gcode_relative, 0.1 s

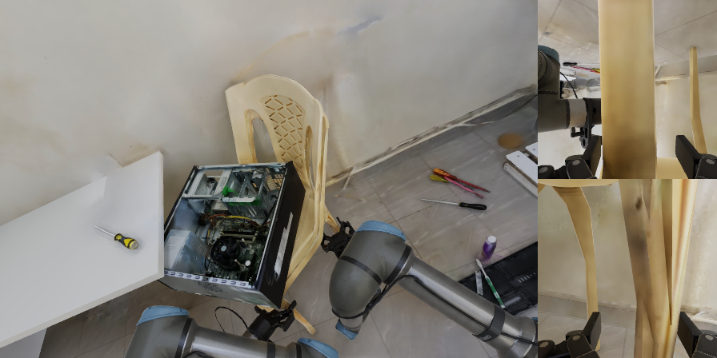R 668 100 265, 96 27 -8, 28 -95 15, 77. L 395 304 290, 75 -61 -26, 61 79 -9, 76. Camera -2 -10 1349, 66 24 -71, -5 -93 -35

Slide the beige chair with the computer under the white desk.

T1 G91 G1 X-0.8 Y4.4 Z1.1 A0.0 B0.0 C0.0 S76.4
T2 G91 G1 X0.4 Y1.4 Z0.7 A0.0 B0.0 C0.0 S76.4
